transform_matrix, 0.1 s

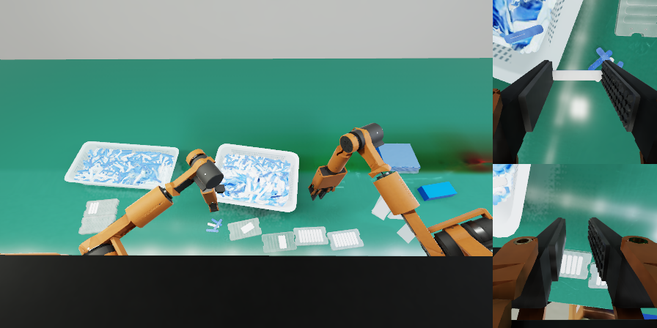R 430 -263 134, 0 0 -100, 19 -98 0, 21. L 411 125 109, 3 -3 -100, -97 -25 -2, 44. Base. Camera 60 0 944, 53 0 -85, 0 -100 0
right matrix: 0.982 0.191 -0.001 0.430 0.191 -0.982 0.001 -0.263 -0.001 -0.001 -1.000 0.134; gripper: 0.021
left matrix: 0.248 -0.968 0.032 0.411 -0.968 -0.249 -0.026 0.125 0.033 -0.025 -0.999 0.109; gripper: 0.044
base: 0.000 0.000 0.000

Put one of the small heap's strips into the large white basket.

right matrix: 0.982 0.190 -0.001 0.431 0.190 -0.982 0.000 -0.263 -0.001 -0.001 -1.000 0.134; gripper: 0.022
left matrix: 0.267 -0.963 0.039 0.422 -0.963 -0.268 -0.030 0.120 0.040 -0.030 -0.999 0.109; gripper: 0.040
base: 0.000 0.000 -0.001
